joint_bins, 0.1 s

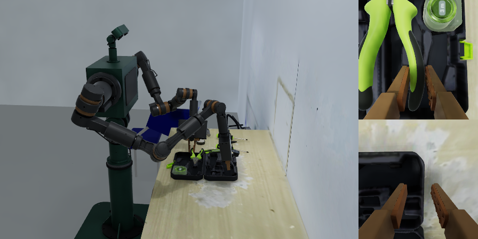R joints 155 -93 49 64 33 -108 -140, 585 -272 83, 17 1 -99, -1 -100 -1, 25. L joints -122 -125 145 -74 -20 96 21, 407 -122 85, -1 -41 -91, -100 0 1, 15. Camera 519 -1773 848, -10 93 -34, 99 11 0

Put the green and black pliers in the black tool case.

128 128 128 128 128 128 128 87 128 128 128 129 128 127 129 0
